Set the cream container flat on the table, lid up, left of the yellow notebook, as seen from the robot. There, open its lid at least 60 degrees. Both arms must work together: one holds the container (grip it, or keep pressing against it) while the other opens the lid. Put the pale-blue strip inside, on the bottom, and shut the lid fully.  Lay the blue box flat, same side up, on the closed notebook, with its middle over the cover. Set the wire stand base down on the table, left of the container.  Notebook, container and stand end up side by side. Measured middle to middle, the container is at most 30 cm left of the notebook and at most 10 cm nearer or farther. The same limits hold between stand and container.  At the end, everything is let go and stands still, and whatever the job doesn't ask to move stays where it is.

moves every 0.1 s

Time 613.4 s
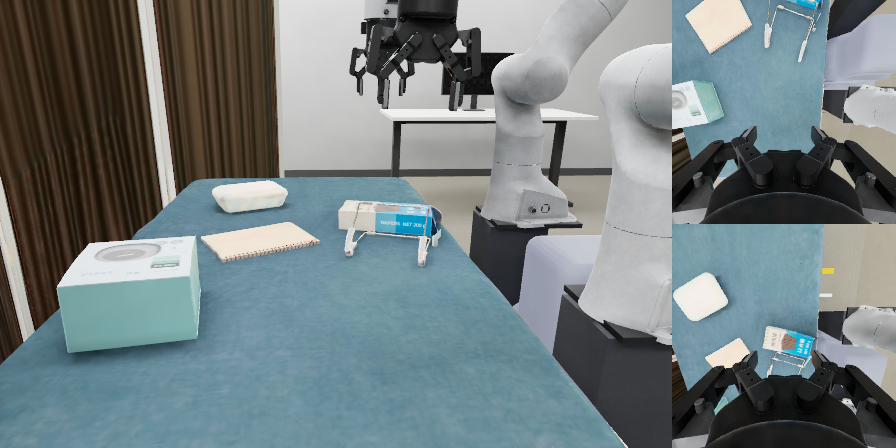C518 R525518538500600500600500503085e644433542 L528515415497600500600503503085e649433416

L498505506500501500500e496498497
L493520523500504499500e485493491
L489541546501508498500e468487484
L492560566501510497500e452482483
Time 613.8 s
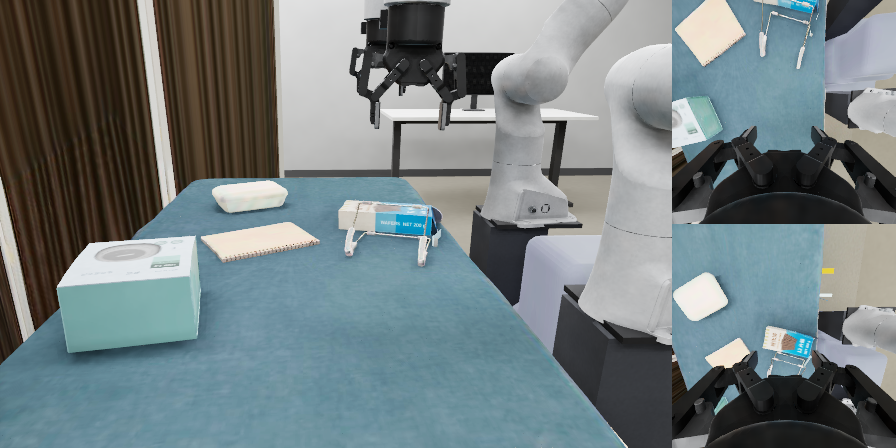C518 R525518538500600500600500503085e644433542 L526526428499600501600501494085e641431413

L502569576500511497500e444483489
L516570577500512497500e442487498
L527568571499512497500e444491507
L533560558499510497500e452495514
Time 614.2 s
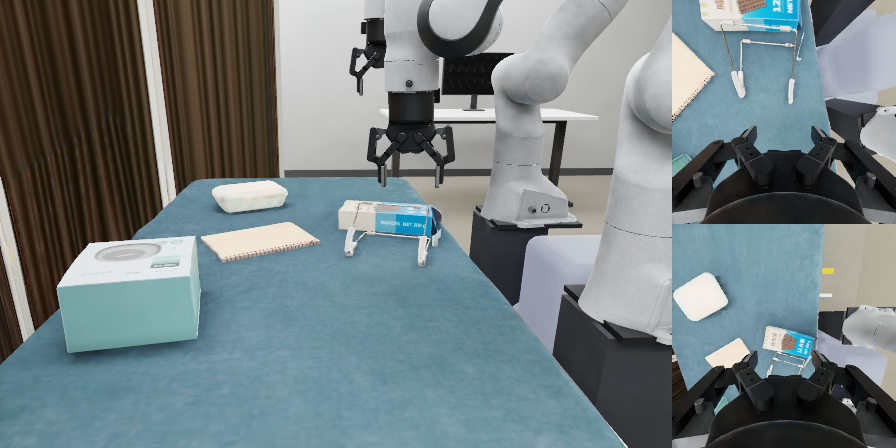C518 R525518538500600500600500503085e644433542 L535555458504600499597496476085e620426413

L531546542499508498500e464498516
L520527523500505500500e480500511
L506509507e494500504
hold
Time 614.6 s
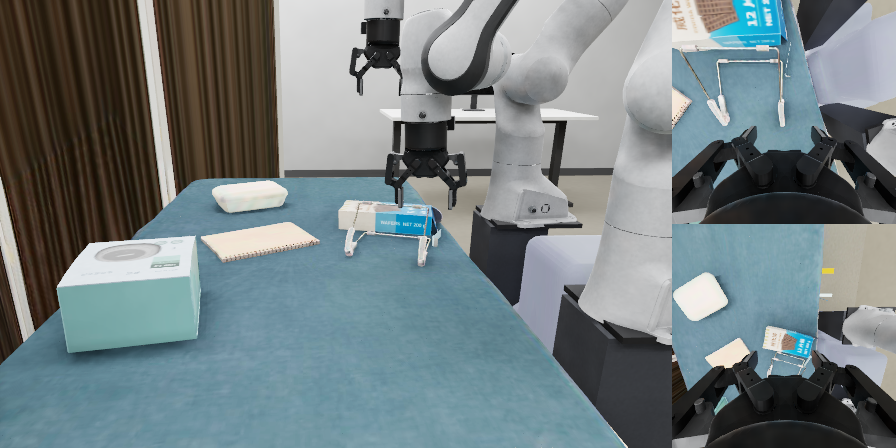C518 R525518538500600500600500503085e644433542 L542565467505600498595495470085e612425417

L499499499
hold
hold
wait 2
L500506500500500499481
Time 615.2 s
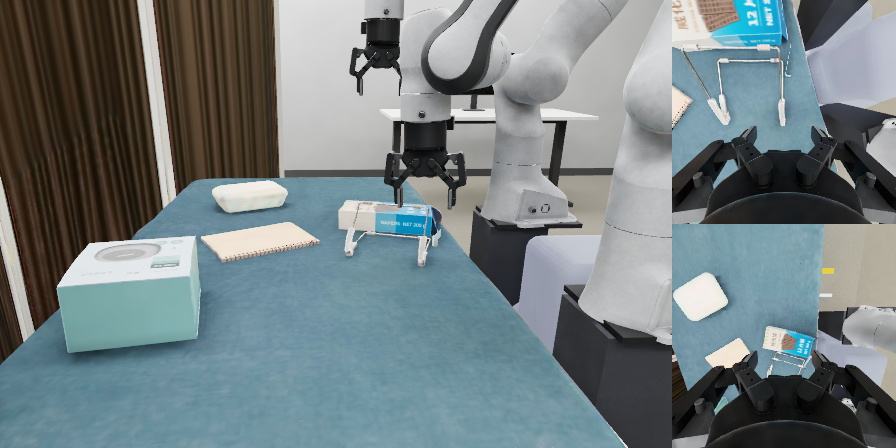C518 R525518538500600500600500503085e644433542 L542565466505600499595495470084e611425418

L500512500500500499481
L500524500500500500466
L498532501500500501475
L500534501500500500480
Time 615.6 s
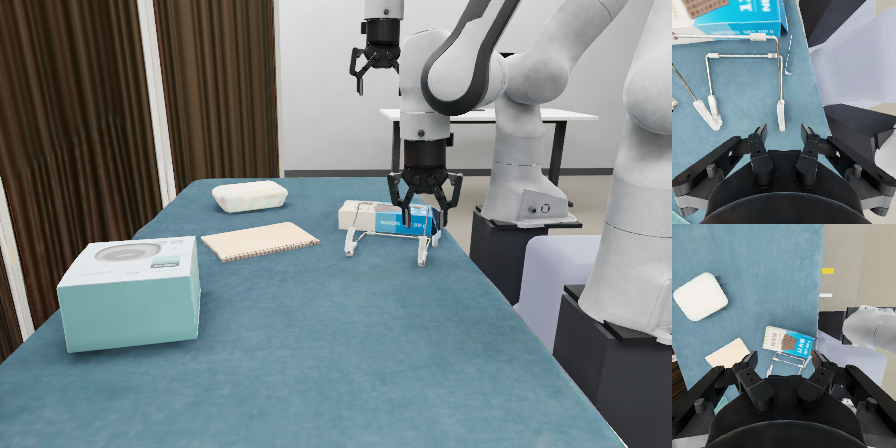C518 R525518538500600500600500503085e644433542 L542574466506600498595494470050e603426423

L499532502500500500489
L498527502
L498525501
L499518501
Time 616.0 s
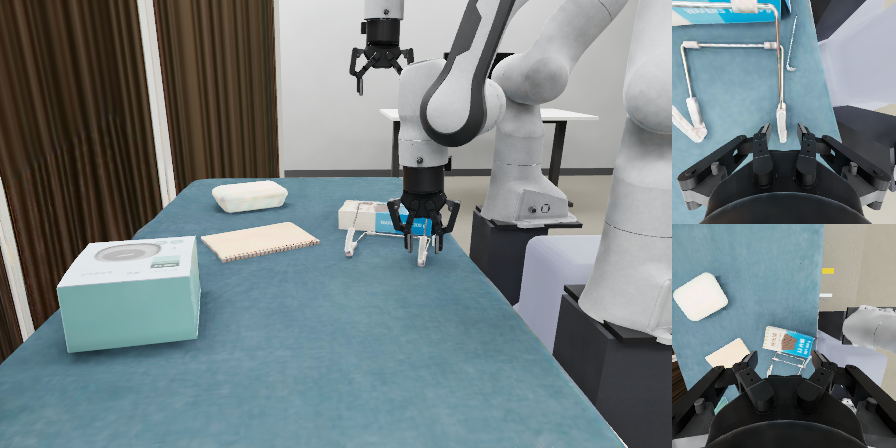C518 R525518538500600500600500503085e644433542 L542585466506600498595494470043e593429430

L499513501
L499506501500500500460
L499504501500500500460
L498501501500500501460
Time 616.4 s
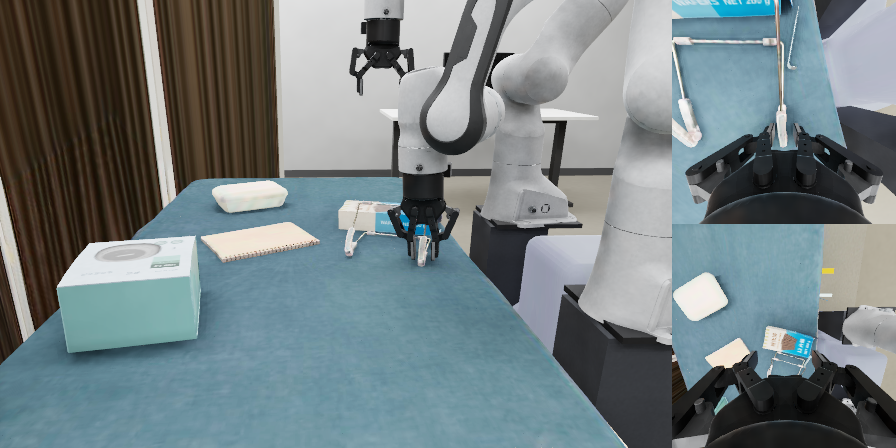C518 R525518538500600500600500503085e644433542 L542587467506600498595494470026e590430432

L499501501500500501470
L500501500500499500479
L500501499500499500487
L500496499500500500487
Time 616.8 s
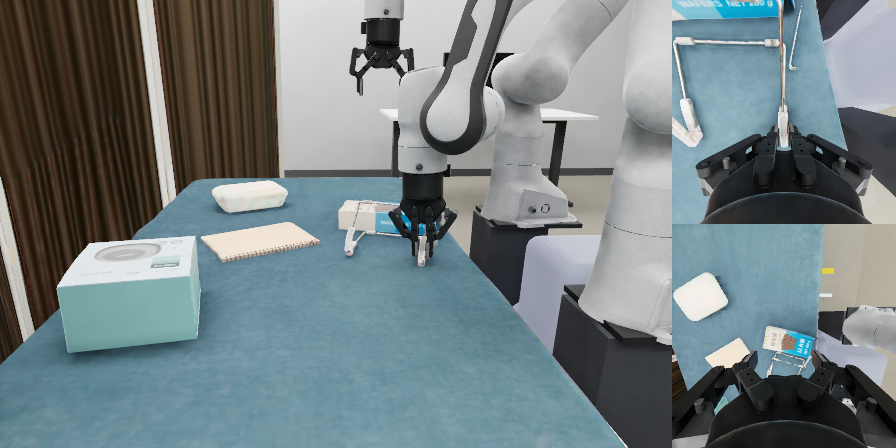C518 R525518538500600500600500503085e644433542 L542587467505600498596495471013e591430432

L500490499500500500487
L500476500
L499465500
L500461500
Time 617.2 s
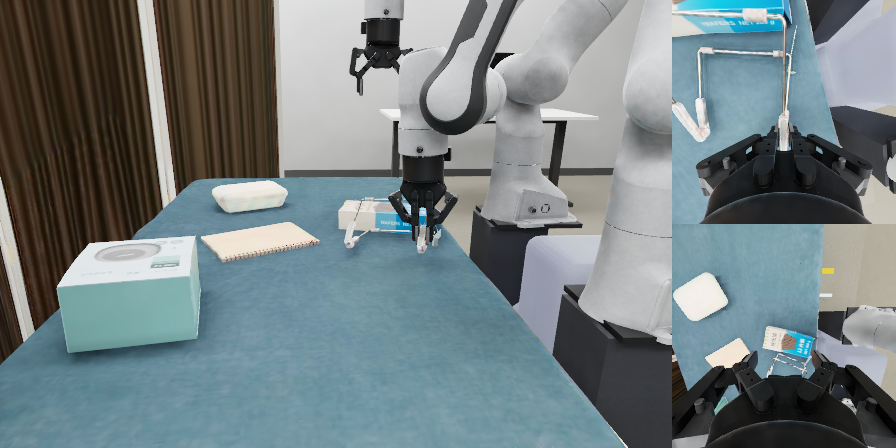C518 R525518538500600500600500503085e644433542 L542577467505600499595495471011e599427426

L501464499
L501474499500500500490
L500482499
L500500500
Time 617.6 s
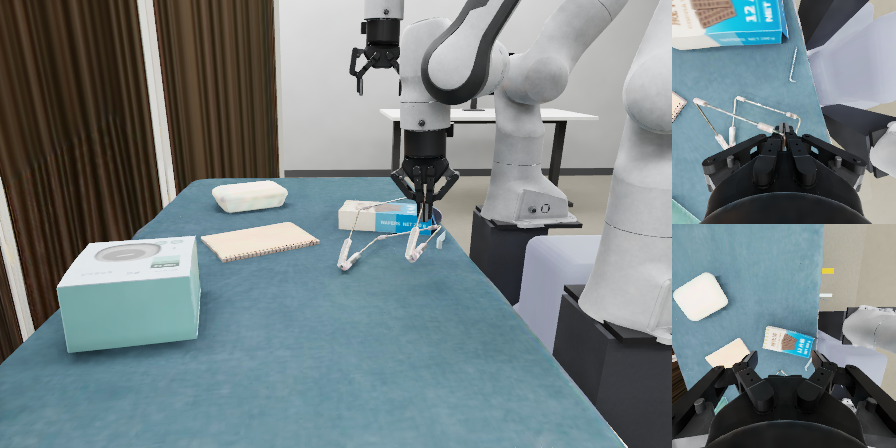C518 R525518538500600500600500503085e644433542 L542568467505600499595495471002e609425419

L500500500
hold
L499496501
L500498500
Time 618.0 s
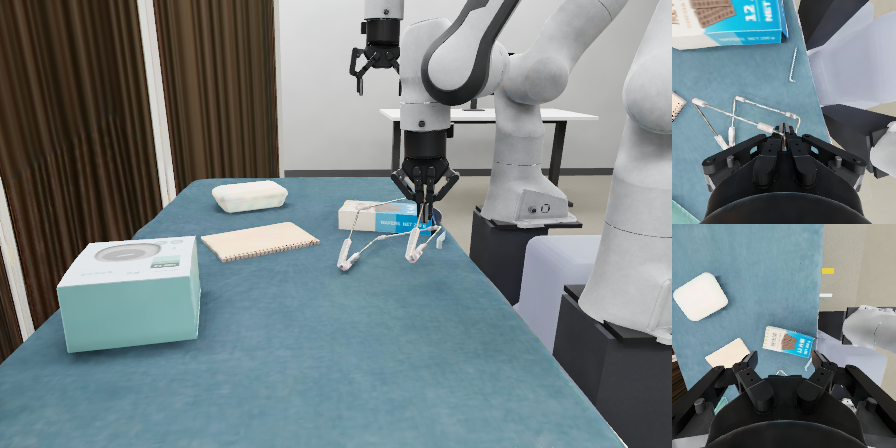C518 R525518538500600500600500503085e644433542 L542568467505600499595495471002e608425419

hold
hold
L502502501
L504506502
L508514503
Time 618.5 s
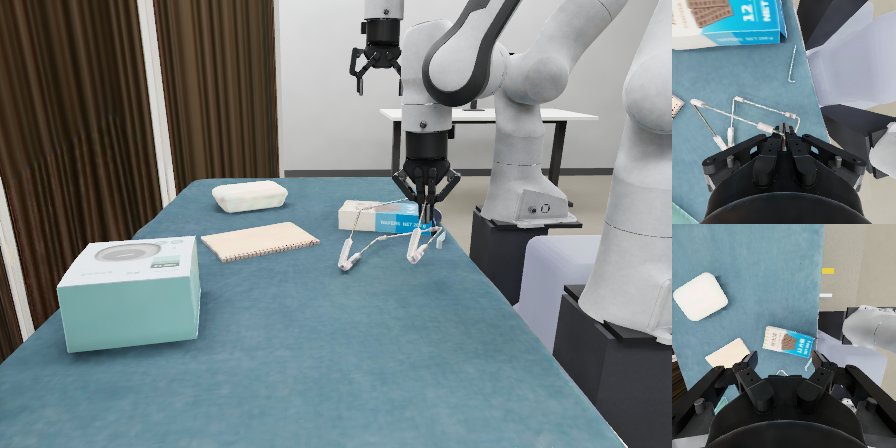C518 R525518538500600500600500503085e644433542 L543570467505600498595495471002e608426420

L509519505
L510521505
L510519505
L509518504
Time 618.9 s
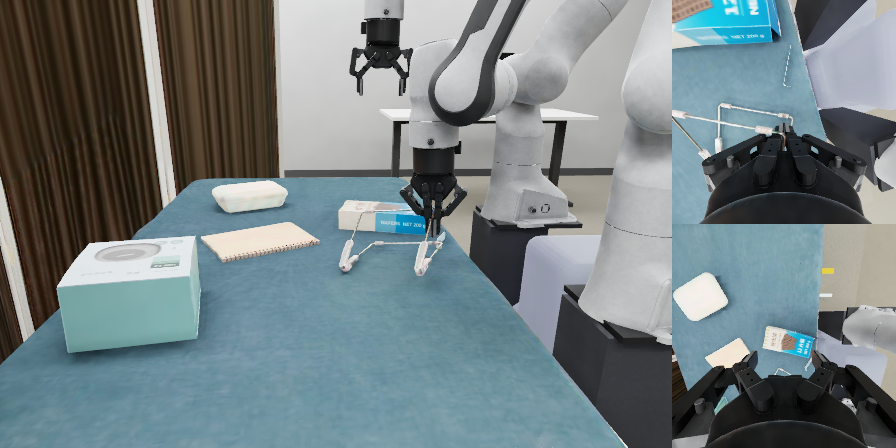C518 R525518538500600500600500503085e644433542 L547577469505600498595495470002e603426425

L508518504
L505515503
L503513501
L501508500
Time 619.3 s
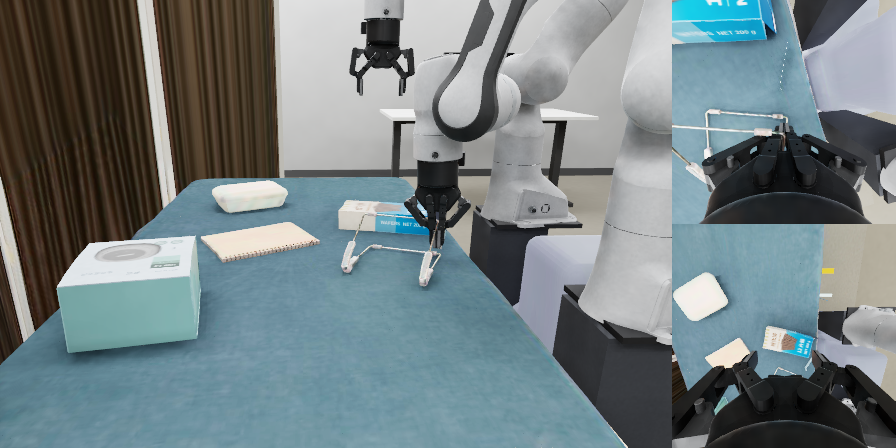C518 R525518538500600500600500503085e644433542 L549583470505600499595495471002e598428429

L500506500
L500503501500500500540
L500502501500500500540
L500502501500500500540
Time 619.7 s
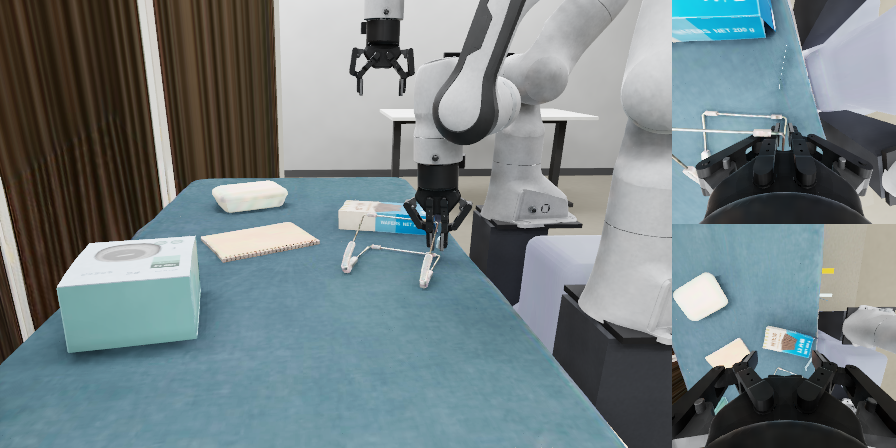C518 R525518538500600500600500503085e644433542 L549583470505600498595495470018e597428430

L499501500501500500534
L499501500500500500525
L500501500500500500516
L500500500500500500507
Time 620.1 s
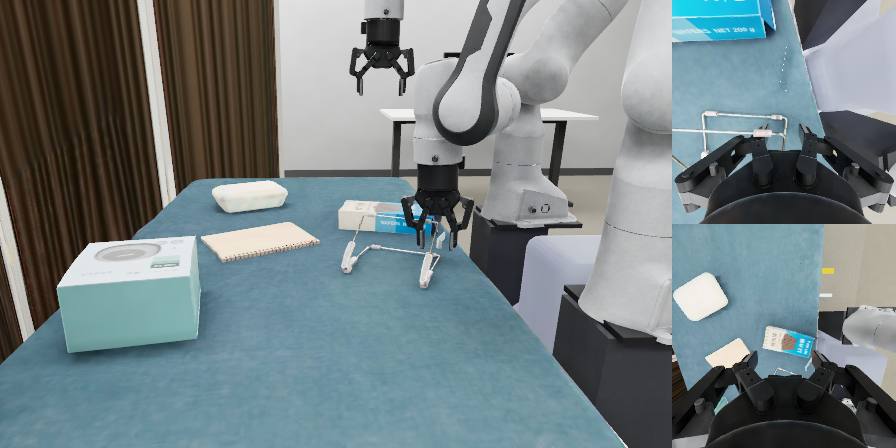C518 R525518538500600500600500503085e644433542 L549584470505600499595495471047e597428430

hold
hold
hold
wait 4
L498498494
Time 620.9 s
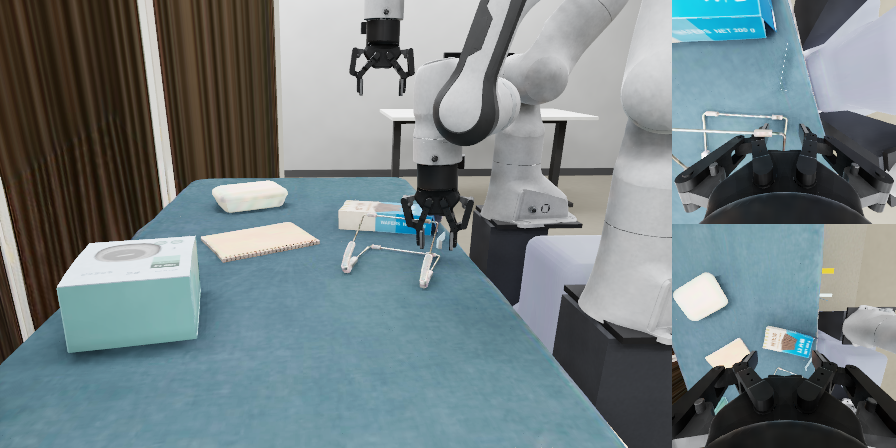C518 R525518538500600500600500503085e644433542 L549584470505600499595495470047e597428429

L497495488
L493490477
L492485472500501500500
L489482471500503500500
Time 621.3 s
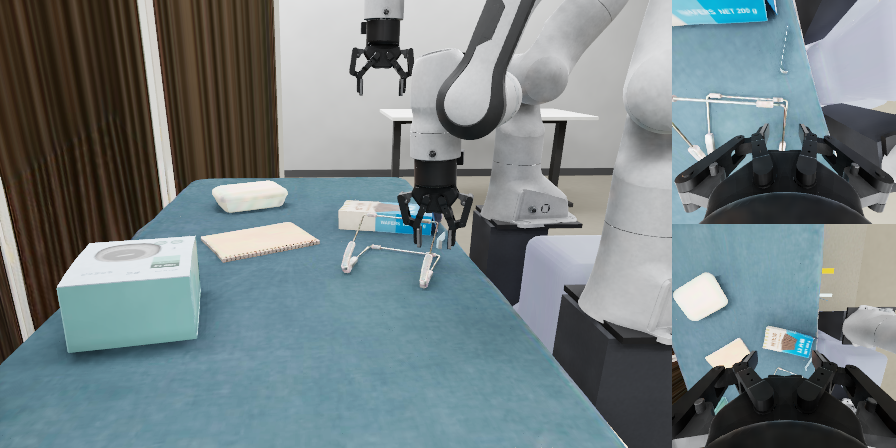C518 R525518538500600500600500503085e644433542 L546579461505600499595495469047e602427424

L489480473499505500500
L489480475499505500500
L489480475499505500500
L489480474500505500500
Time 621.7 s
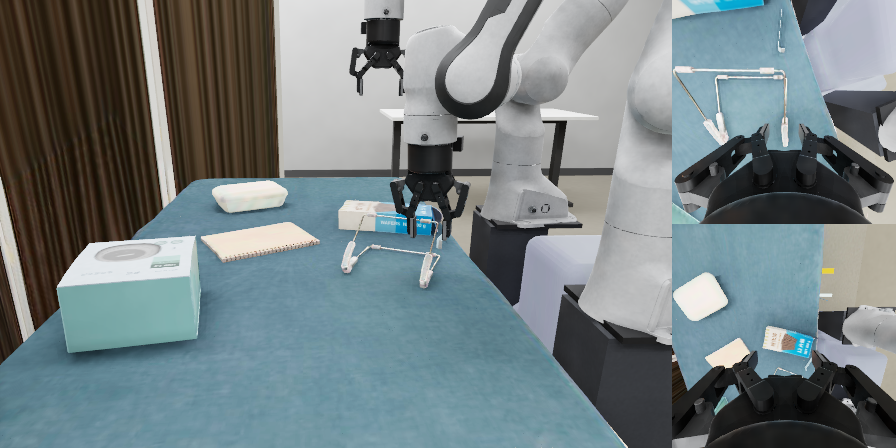C518 R525518538500600500600500503085e644433542 L541571451505600499593495463047e610425416

L489480474500505499500
L492484479499504499500
L494488485
L497495494
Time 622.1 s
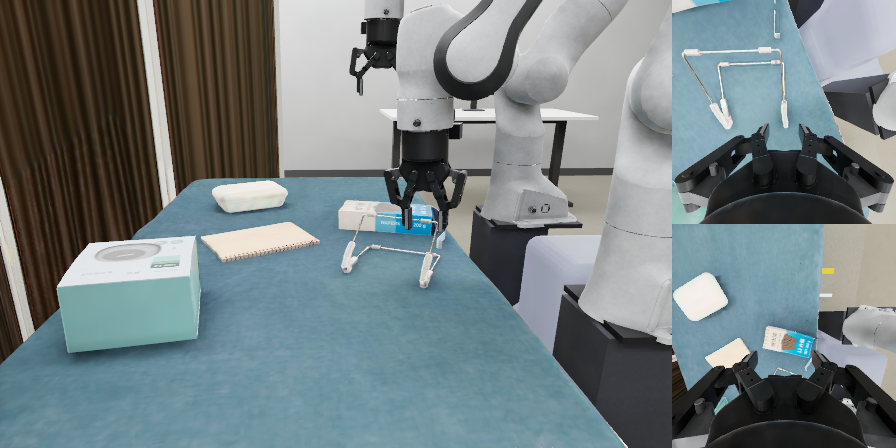C518 R525518538500600500600500503085e644433542 L538565444505600498591494459047e616425411

L499498497
hold
hold
L501506499
L502512499
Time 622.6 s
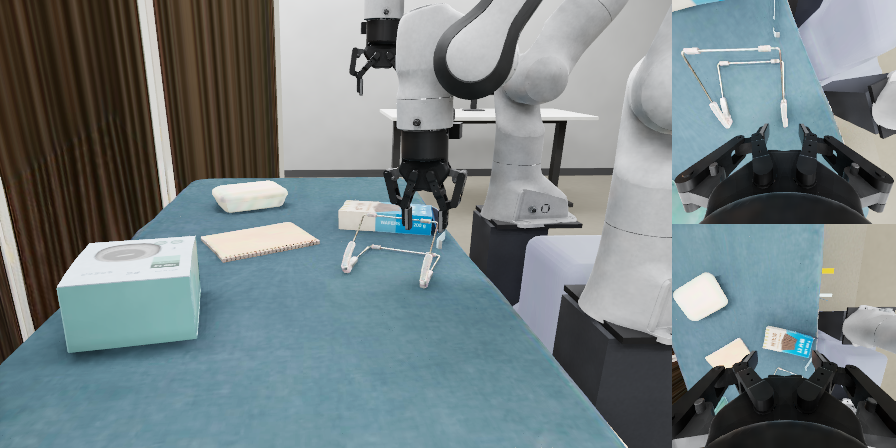C518 R525518538500600500600500503085e644433542 L538566444505600498591494459047e615425412

L502524498500498500500
L502530498500497501500
L501521499
L501517501500499500495
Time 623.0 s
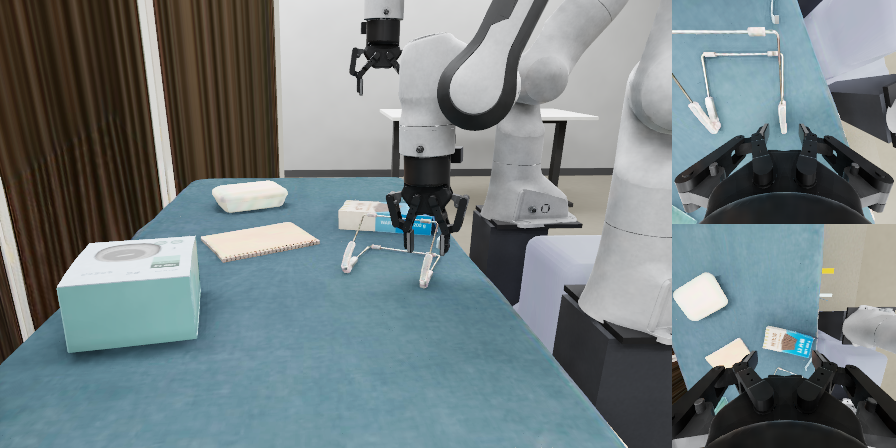C518 R525518538500600500600500503085e644433542 L539575443505600498592495461047e605426417

L501515501500498500495
L501519500
L501517500
L500511501
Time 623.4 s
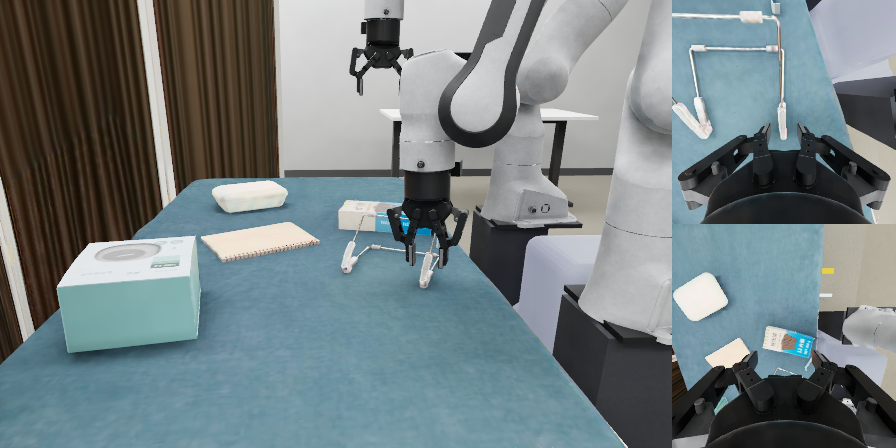C518 R525518538500600500600500503085e644433542 L540582443505600498592494462042e599427420

L500510501
L499509500
L499507500
L499506500
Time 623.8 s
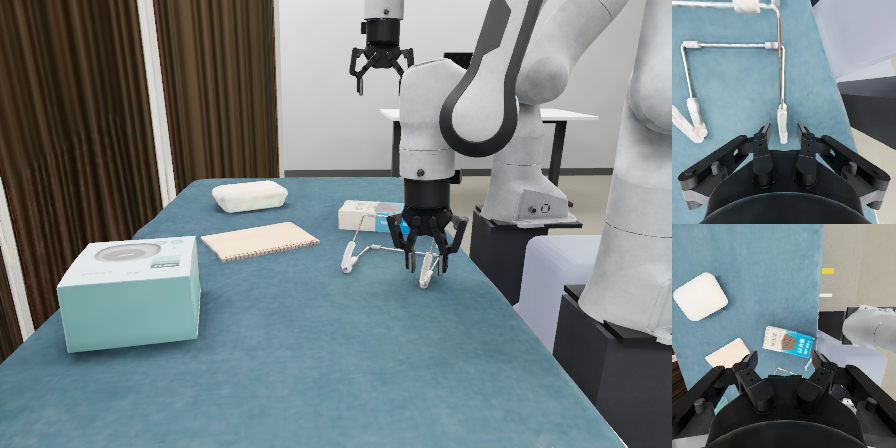C518 R525518538500600500600500503085e644433542 L540585443505600498592494462042e595428422

L500508501
L499507501
L499505501501500500460
L499502500501500500460
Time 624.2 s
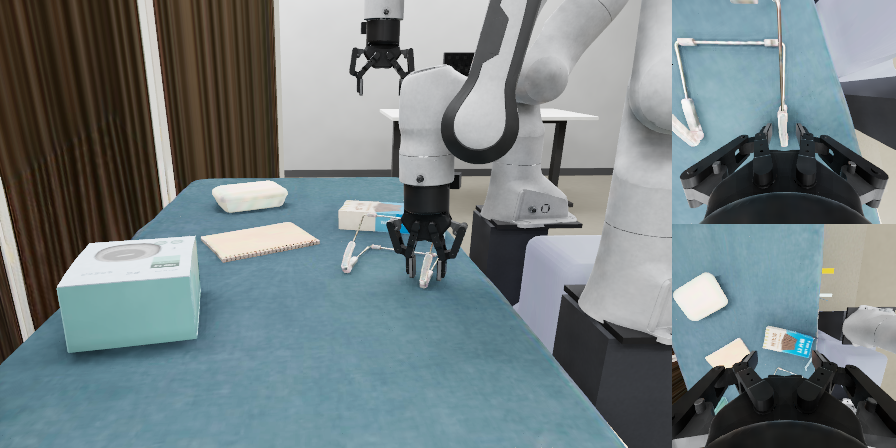C518 R525518538500600500600500503085e644433542 L539587443505600498592495462035e592428424

L500501500500500500461
L500501500499500500470
L500501500500499500480
L500501500500499500488
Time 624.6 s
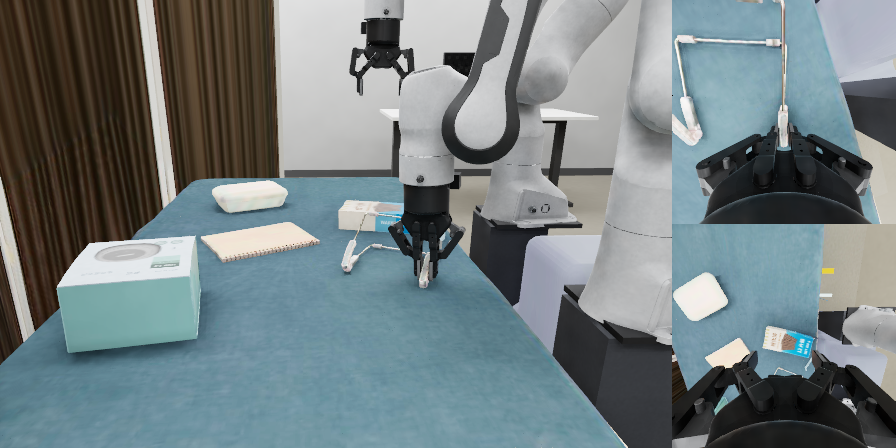C518 R525518538500600500600500503085e644433542 L539587443505600498593495463013e592428424

L500501500500500500488
L500501500500500500488
hold
hold
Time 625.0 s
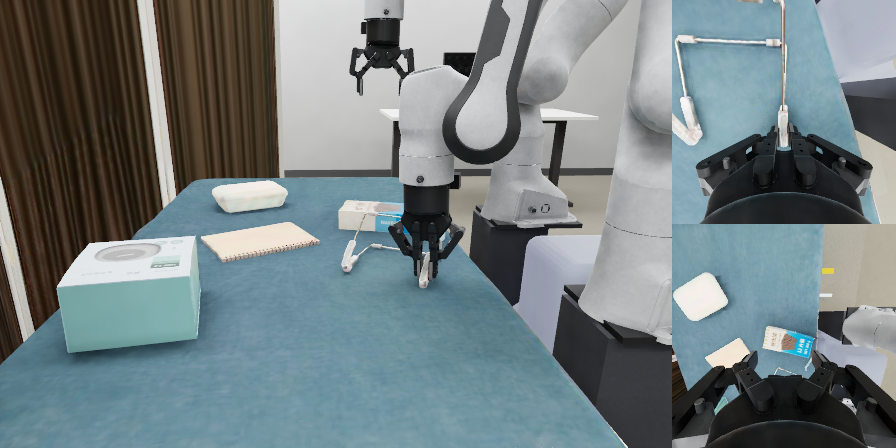C518 R525518538500600500600500503085e644433542 L539587443505600498593495463013e592428424

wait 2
L500497500
L500493500
L500482500
L500472500
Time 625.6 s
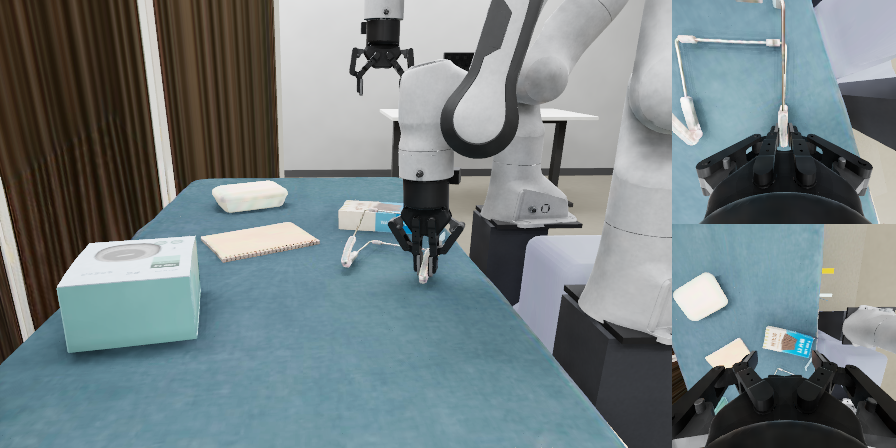C518 R525518538500600500600500503085e644433542 L539583443505600498593495463013e596427422

L501468499
L501471499
L501479499
L501485500
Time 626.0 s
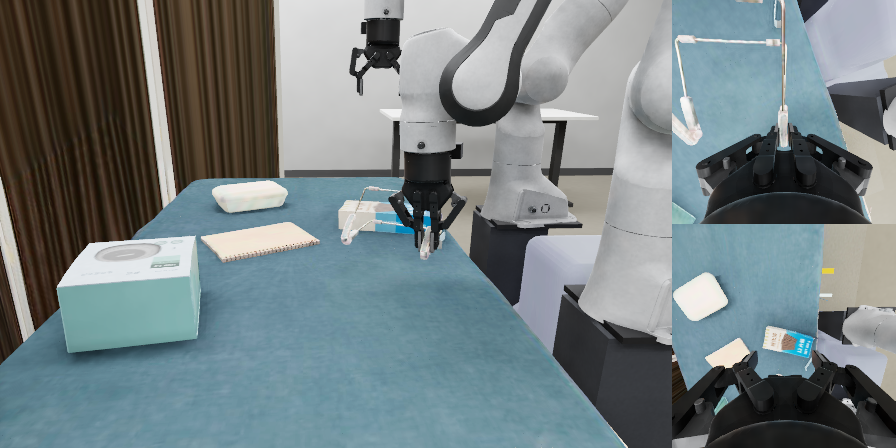C518 R525518538500600500600500503085e644433542 L539573443505600499593495463013e608425415

L501493499
L501497500
hold
hold
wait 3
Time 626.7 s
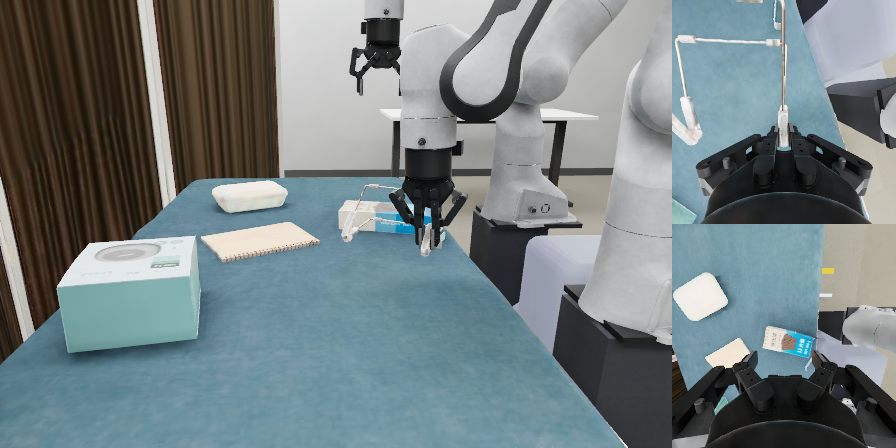C518 R525518538500600500600500503085e644433542 L539572443505600499593495463013e610425414

hold
hold
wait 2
L498500499e499500501
L495500498499496500490e497500502
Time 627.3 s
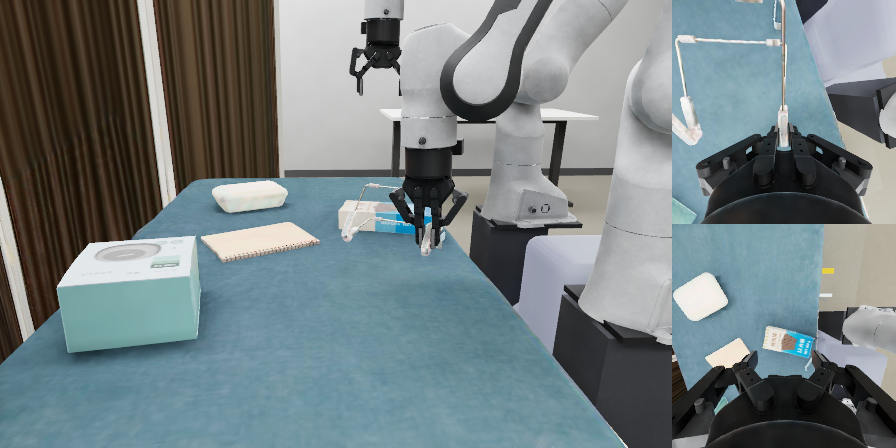C518 R525518538500600500600500503085e644433542 L539572443505600499593495464013e610425414

L490499496499490500490e495500503
L485499494499485500490e491500504
L481499491500481501490e489501505
L479500489500478501490e487501506
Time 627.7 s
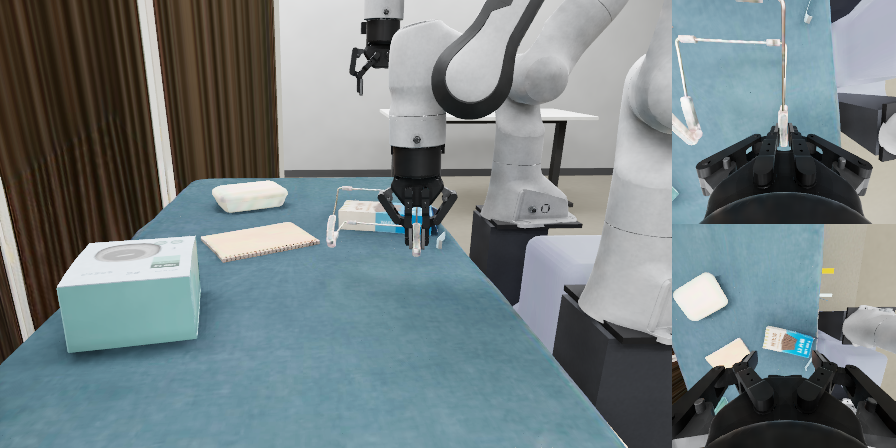C518 R525518538500600500600500503085e644433542 L533571439504600499599496488013e607425415

L476500488499475501490e484501506
L473500486499471500490e481502506
L470500484499469500490e479503505
L470500480500467501490e479503504
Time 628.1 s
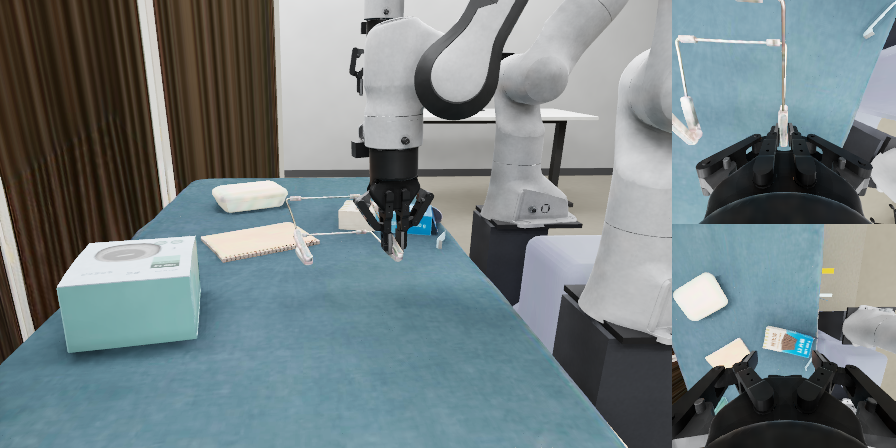C518 R525518538500600500600500503085e644433542 L522571432504600500595497532013e601426417

L470501479500466501490e479504503
L470502478500465501490e478504502
L470503476500465500490e476505500
L470503475500465500490e476506498
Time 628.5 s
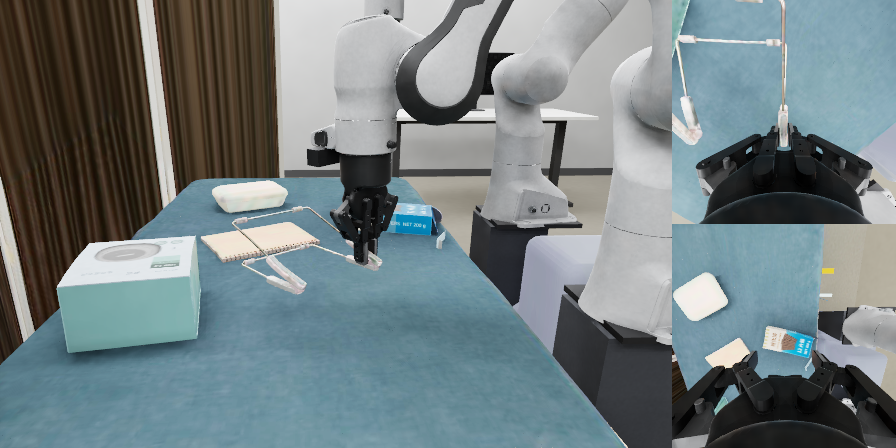C518 R525518538500600500600500503085e644433542 L510571422502600501566498575013e593428417

L472503473501465500490e478506496
L473503471501465500490e479507494
L476504472501467500490e480507493
L477504474501469500490e481507493
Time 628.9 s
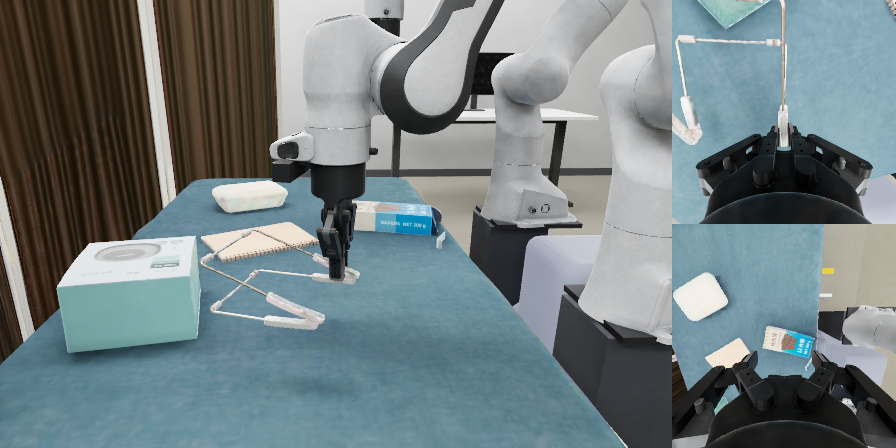C518 R525518538500600500600500503085e644433542 L500572410500600503520497598013e585430415

L480504476501471500490e482507493
L482505477501473500490e484507492
L484505478501476500490e486507492
L487504482502480500490e487506493
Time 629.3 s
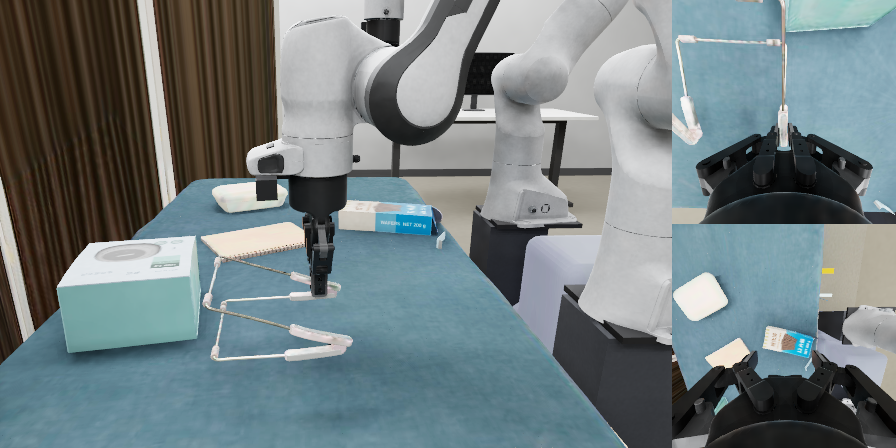C518 R525518538500600500600500503085e644433542 L494573400499600504482496598013e580432411

L489503486502485500490e490505494
L493503490501489500490e493504495
L495503494500493500490e494503497
L498502498e496502499
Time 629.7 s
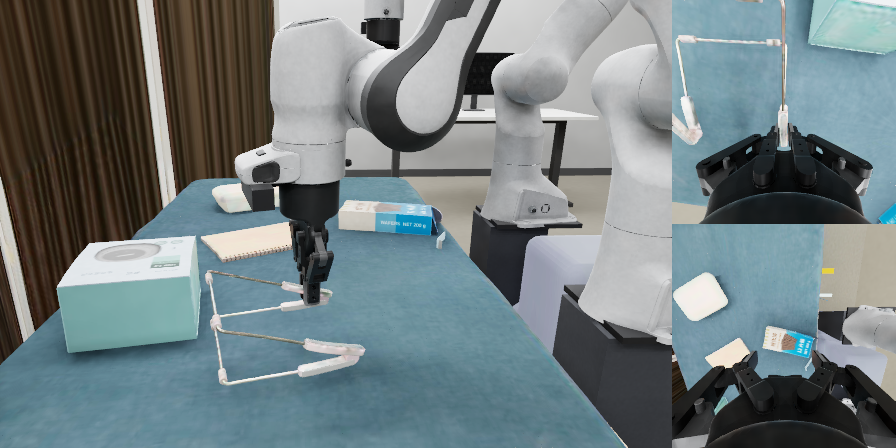C518 R525518538500600500600500503085e644433542 L492574396498600505468495595013e578434410

L498501500
L498501500
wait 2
L499502500
hold
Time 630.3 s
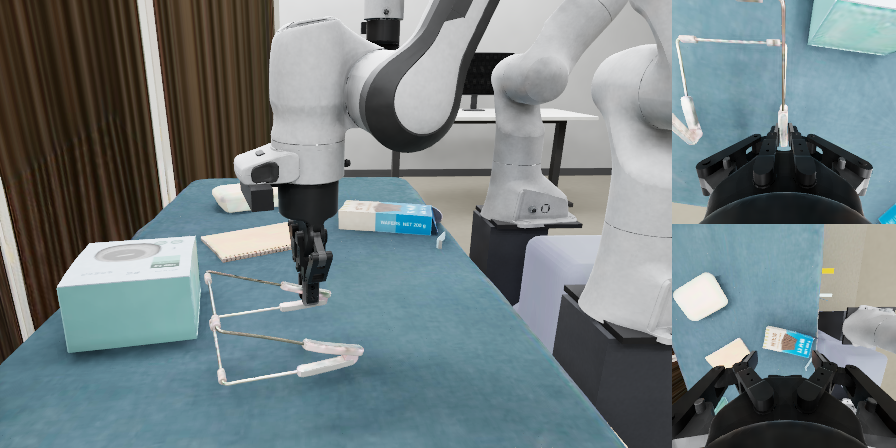C518 R525518538500600500600500503085e644433542 L491574396498600505468495595013e578434410

hold
hold
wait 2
L498504500
L496508500
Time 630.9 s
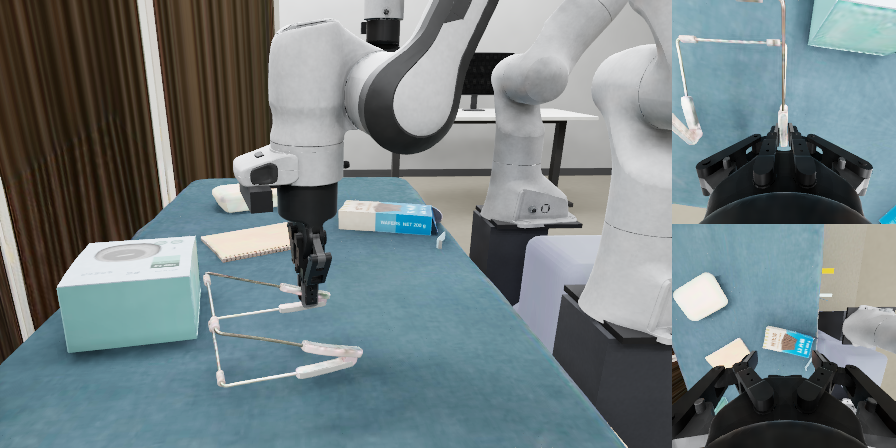C518 R525518538500600500600500503085e644433542 L491575396498600505468495595013e576434410

L491515500
L490517500
L491515500
L494511501
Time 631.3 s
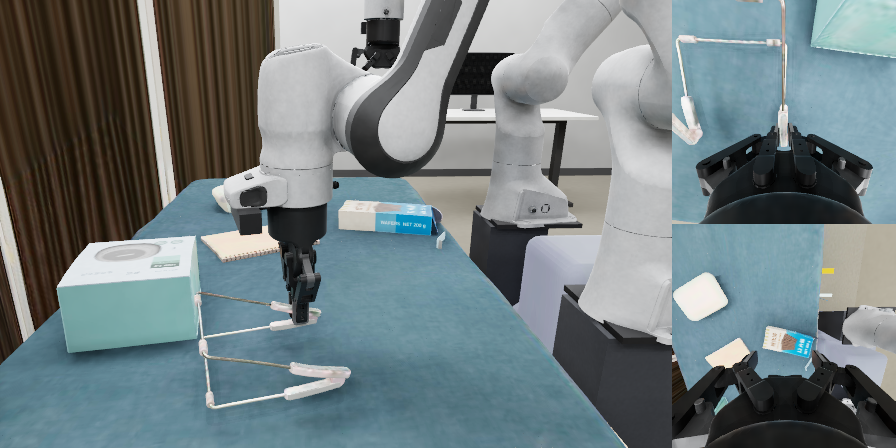C518 R525518538500600500600500503085e644433542 L487581396498600504468495595013e570438409

L496509501
L497509501
L497508501
L498505501
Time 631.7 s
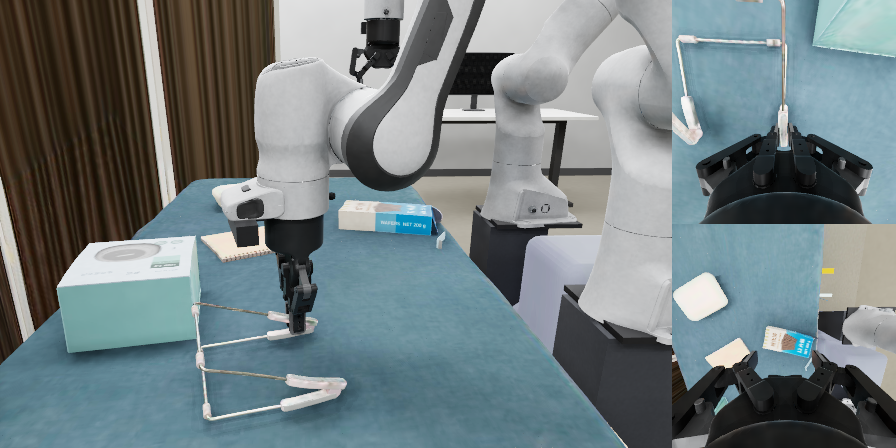C518 R525518538500600500600500503085e644433542 L486584396498600504468495595013e567440408

L498505501
L500506500
L499505500
L499503501
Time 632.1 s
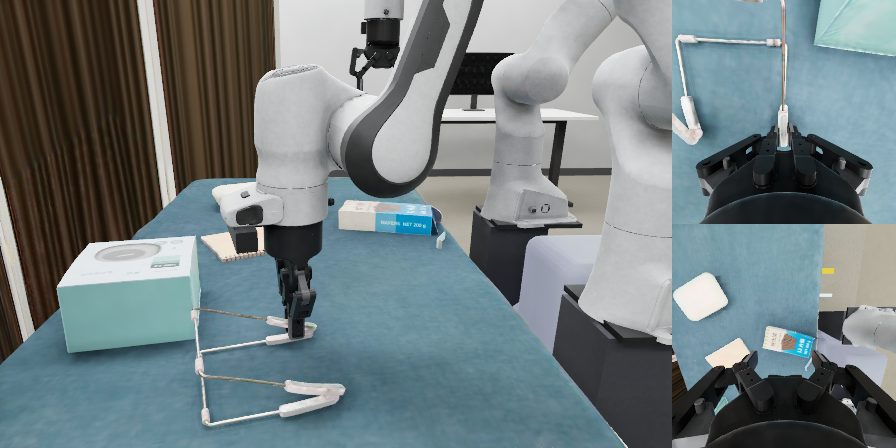C518 R525518538500600500600500503085e644433542 L486586396498600504468495595013e566441408

L500503501
L501503501501501499523
L501503501501501499523
L501502501501500499523
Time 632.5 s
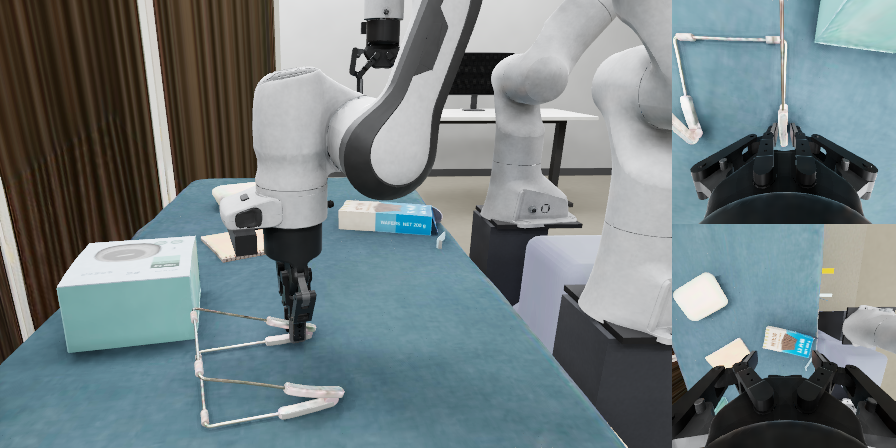C518 R525518538500600500600500503085e644433542 L486587396499600505469495595026e565441408

L499500501501500500514
L500499501500500500505
hold
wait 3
R500501500 L500495500
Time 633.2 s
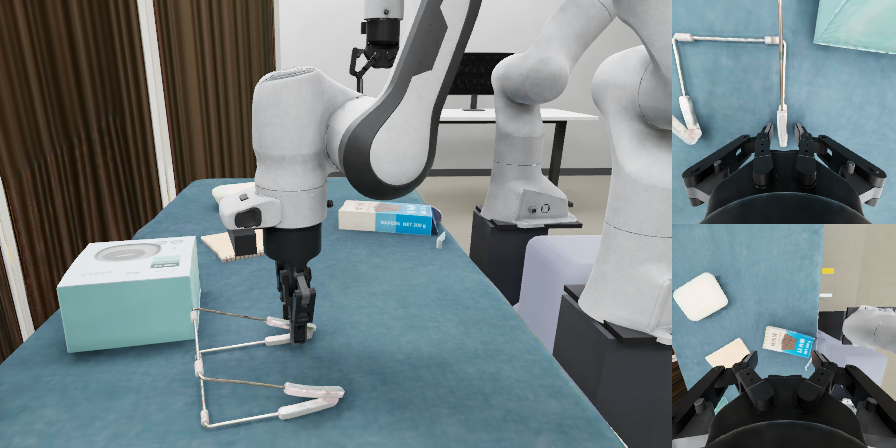C518 R525518538500600500600500503085e644433542 L486587396499600505468495595036e566441408

R500502500 L500490500
R500505500499501500500 L500478500
R500507500 L501470499
R500510501497501500500 L503470505501503501500
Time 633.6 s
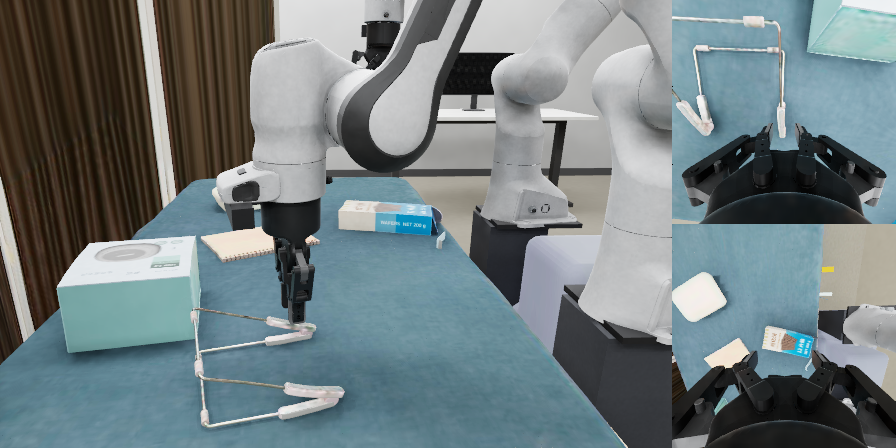C518 R526520538500600499600500502085e644433542 L486577396498600505469495595036e571437409

R500512501497501501500 L505475510501505501500
R500514501496502501500 L509488522502511502500
R501516500496502501500 L511494529502515503500
R501516500496502500500 L512499534502517503507
